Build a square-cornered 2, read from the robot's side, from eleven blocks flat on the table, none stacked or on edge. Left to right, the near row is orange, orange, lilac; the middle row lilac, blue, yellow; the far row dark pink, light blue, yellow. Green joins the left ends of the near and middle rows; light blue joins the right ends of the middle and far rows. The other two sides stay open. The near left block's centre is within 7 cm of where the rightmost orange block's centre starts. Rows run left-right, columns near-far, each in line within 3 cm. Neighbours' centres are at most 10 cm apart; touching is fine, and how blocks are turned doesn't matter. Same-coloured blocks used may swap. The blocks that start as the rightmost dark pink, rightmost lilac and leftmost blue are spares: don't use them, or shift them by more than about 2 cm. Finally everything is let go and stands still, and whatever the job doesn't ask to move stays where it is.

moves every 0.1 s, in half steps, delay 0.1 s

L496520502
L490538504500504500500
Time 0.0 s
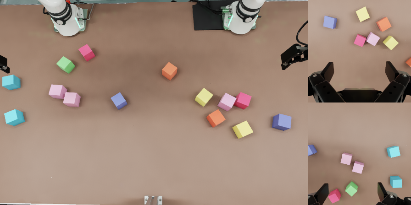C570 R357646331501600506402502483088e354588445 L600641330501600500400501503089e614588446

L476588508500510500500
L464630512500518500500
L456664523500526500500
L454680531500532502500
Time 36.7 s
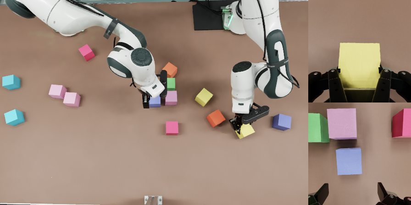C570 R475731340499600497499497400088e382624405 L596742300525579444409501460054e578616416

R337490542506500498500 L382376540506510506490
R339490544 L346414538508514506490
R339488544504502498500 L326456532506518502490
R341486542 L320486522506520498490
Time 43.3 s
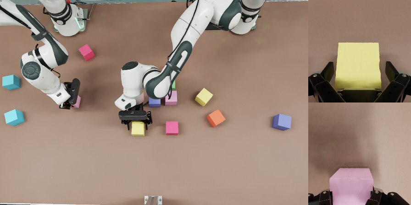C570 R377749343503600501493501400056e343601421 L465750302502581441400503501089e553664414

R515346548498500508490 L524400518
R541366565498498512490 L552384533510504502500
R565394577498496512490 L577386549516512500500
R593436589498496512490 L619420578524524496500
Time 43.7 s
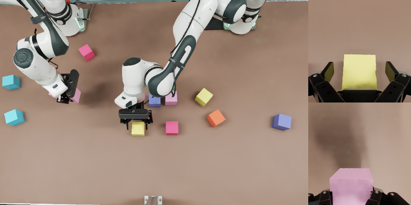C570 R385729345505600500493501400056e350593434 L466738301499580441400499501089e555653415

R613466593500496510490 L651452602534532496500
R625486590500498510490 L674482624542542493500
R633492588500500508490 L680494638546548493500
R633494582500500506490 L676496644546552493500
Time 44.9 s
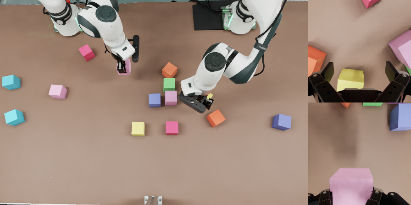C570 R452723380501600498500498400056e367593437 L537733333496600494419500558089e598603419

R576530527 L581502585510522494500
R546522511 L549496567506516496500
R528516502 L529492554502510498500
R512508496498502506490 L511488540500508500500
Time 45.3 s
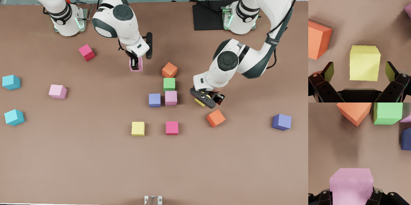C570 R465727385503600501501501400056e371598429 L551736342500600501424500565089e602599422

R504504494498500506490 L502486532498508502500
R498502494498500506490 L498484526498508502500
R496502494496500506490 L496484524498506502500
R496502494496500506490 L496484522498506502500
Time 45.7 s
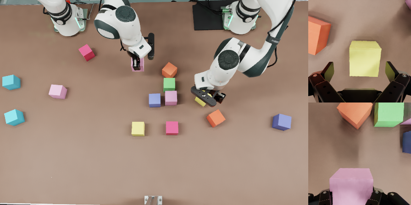C570 R466727385502600502501502400056e372599427 L552736343501600501424500565089e602599423

R496502496496500506490 L496484522498506502500
R498502496 L498484520
L500488514
L502492508
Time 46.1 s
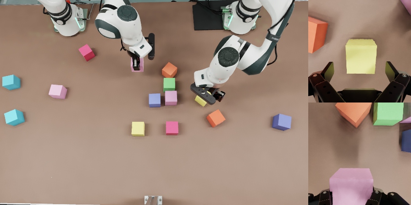C570 R466727385500600500501500400056e373599427 L551735346500600501426500567089e603597425

hold
hold
L496506496
L496506496
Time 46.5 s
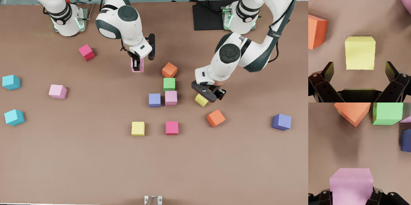C570 R466728385500600500501500400056e373599427 L552734347500600500426500567089e604596427

L496506496
L496506496
L496506496
L496506496
L496506496
L496504496
L496502496
L498500494
L498498494
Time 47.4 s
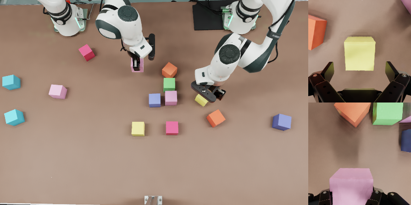C570 R466728385500600500501500400056e373599427 L552734347500600500426500567089e603597426

L498498494
hold
hold
hold
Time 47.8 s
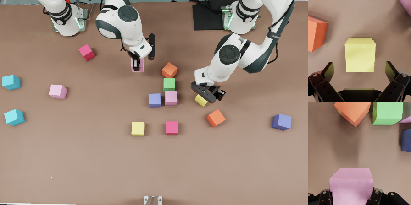C570 R466728385500600500501500400056e373599426 L551734346500600500426500567089e603597426

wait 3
R508520498 L498522496
R516540494 L496544490
R516570494 L494570488
R518594496 L496588486
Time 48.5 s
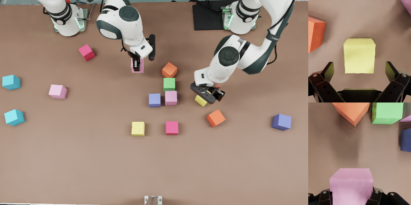C570 R465730384498600499501499400056e374600425 L551737346500600501426499567089e603598424

R518606498504502496490 L498584486
R516608498504502494490 L500570488
R516586498504500494490 L498546488494500496460
R516566498502500494490 L500528488492500496460
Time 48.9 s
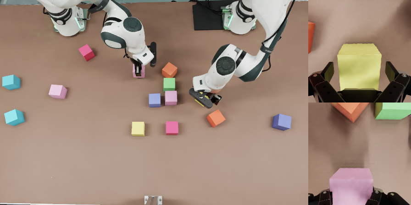C570 R466744384498600499501499400056e378607418 L551749346498600504426496567088e602603417

R514540496 L500510488492500496460
R512522494 L502502490492500496460
R510510496500500496532 L504500490492500494460
R510506496500500496532 L504500492492500494460
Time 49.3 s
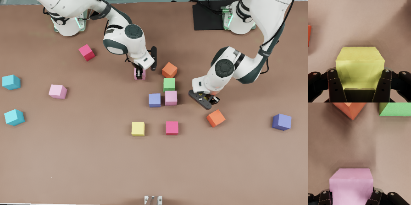C570 R467751384498600500501500400056e380611414 L550751346498600503426496567056e601605415

R508506496500500496532 L506492498492500494460
R508506496500500496525 L510484504494500496490
R502496502500500496512 L512456512494500496490
R496486506 L518428520494498496490
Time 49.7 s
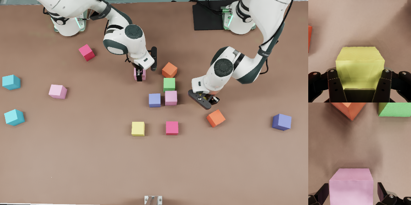C570 R467751384499600500501500400088e380611414 L550751345499600502426497567056e601605416

R488444512 L512394522
R480404516 L504370528
R444374513500508498500 L482370528500504498490
R400362507500512502500 L466380528500510500490
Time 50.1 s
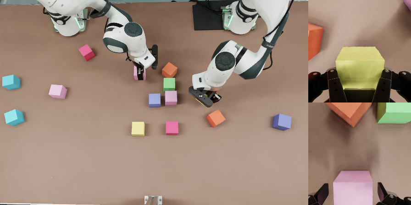C570 R469745384502600501500501400088e378609416 L549739344500600500426500568056e602600421

R342392502498518506500 L442408523502518500490
R302430501496524508500 L422434515502522500490
R280466501496528508500 L396462507504530502490
R276486499494532506500 L378480504504536502490
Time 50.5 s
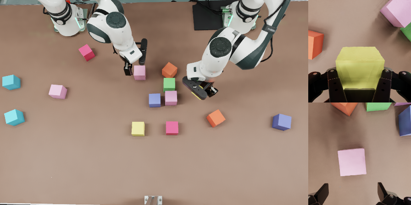C570 R454730383502600503489503401088e369596430 L540725346500600498432502573056e601596428

R278494497492536506500 L366496498504542500490
R282494493490538506500 L362506492504544498490
R284492491488540506500 L362512486502548498490
R286488487488542506500 L364512480502550498490
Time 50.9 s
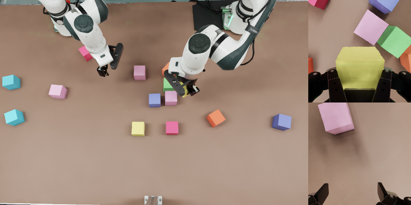C570 R425730382502600505471506404088e366589449 L521722348499600500447500585056e596600424

R290488485488546506500 L364510478500550496490
R294488487490546504500 L364508476500550496490
R298488489490548502500 L362510478500548496490
R300490491492548502500 L360510478500546498490
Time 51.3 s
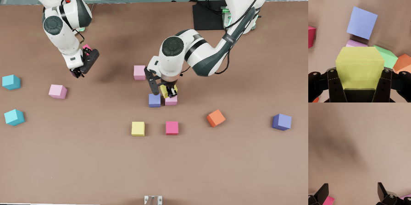C570 R396730379500600503450503413088e367587461 L500723347499600500470499595056e587609417

R302490493492548500500 L362516478500542498490
R306492494494548500500 L364520476498538498490
R308492496494546500500 L382522478498530498490
R310492496494546500500 L398522477498524498490
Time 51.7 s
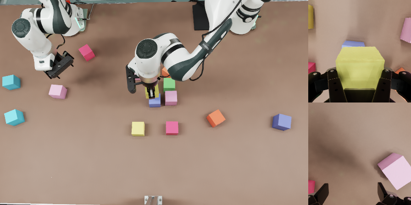C570 R367730377501600503430502429088e365586464 L480725346499600501490499599056e576622412

R308492496494544502500 L424518477498516498490
R308494496496542504500 L446512477498512498490
R310498496496538504500 L466506476498508498490
R316502490498538502500 L478502478496506498490
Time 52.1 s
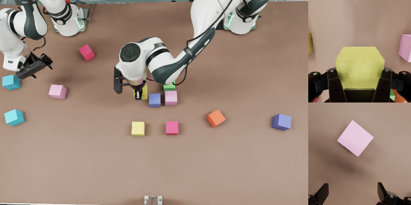C570 R339728375500600501415501448088e361586462 L468728346499600502497498600056e567634410

R320510484498536500500 L490498480496504498490
R320518482500536498500 L498496484496504496490
R324528480500534496500 L502494486496504496490
R326536480500530496500 L504494488496504496490
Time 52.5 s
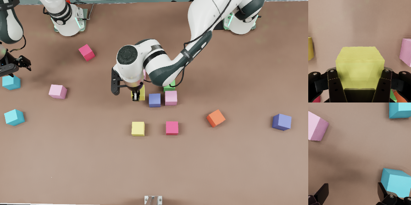C570 R311727375498600500407499464088e353586456 L465729345499600502498498600056e565638410

R356538482500524496500 L504496488496504496490
R384538483500518498500 L504496488496504496490
R422532485498510498500 L502498490
R448524489498506500500 L500500494
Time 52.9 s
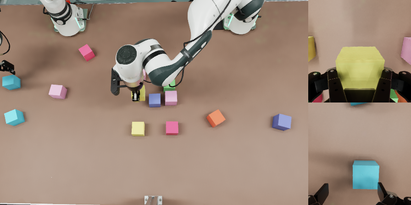C570 R290732373500600501403500475088e340589448 L466728344500600501499499600056e564638410

R470512494
R482506500
R486500502
R488500504
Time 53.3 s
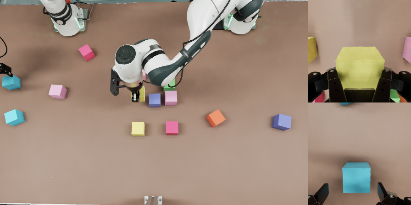C570 R286734371501600501403501477088e336591445 L466728344500600501499499600056e564639410

R488500504
R490500504
R490502506
R494502504
R498502504
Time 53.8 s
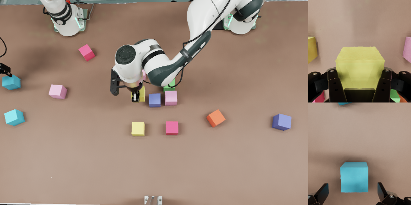C570 R285734371500600500403500477088e336591445 L466728344500600501499499600056e564639410

hold
R504502502
R504502502
R504502502
hold
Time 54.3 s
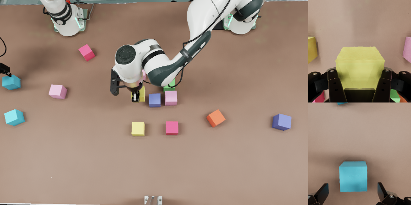C570 R285734372500600500403500477088e336591445 L466728344500600501499499600056e564639410

hold
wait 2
R496522494 L490518496
R492544488 L480536492
R494570490 L478566492
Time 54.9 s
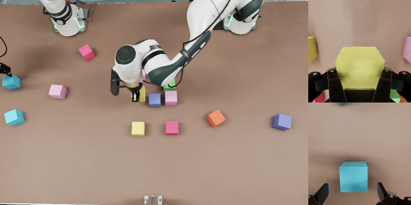C570 R285735371499600500403499477088e335591444 L466729344501600501499499600056e563640410

R494588492 L478590492
R494582494 L482604492
R492568494 L484608490
R490546492502502500460 L484588488
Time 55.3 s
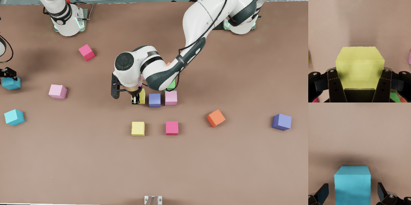C570 R285746371500600499403500476088e329595439 L465740344502600502500498600056e561647409

R488526490502502500460 L484566486496500506490
R490512490502502500460 L484540488496500506490
R490504490500502502460 L486522488
R492500492500502502460 L488512490496500504533
